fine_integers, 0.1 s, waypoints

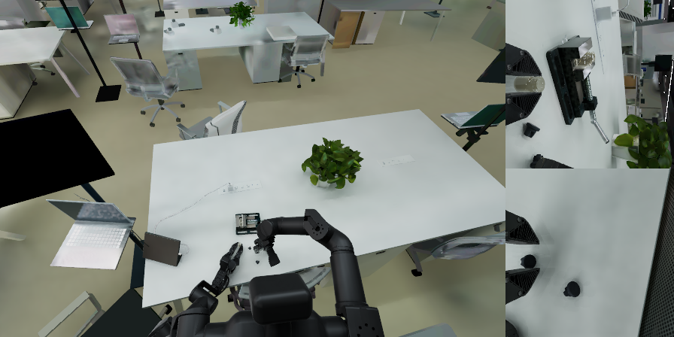R 442 1 26, 14 4 -99, -39 92 -2, 30. L 472 114 15, 88 -43 -21, -44 -90 0, 21. Camera -50 78 1301, 65 -3 -76, -3 -100 2
44154,64,2636,-5924,29352,204,3016,47225,11408,1524,21866,-5032,17743,2076

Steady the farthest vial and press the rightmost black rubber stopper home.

44091,149,1890,-5844,29455,514,0,47191,11371,1445,21860,-5051,17694,0
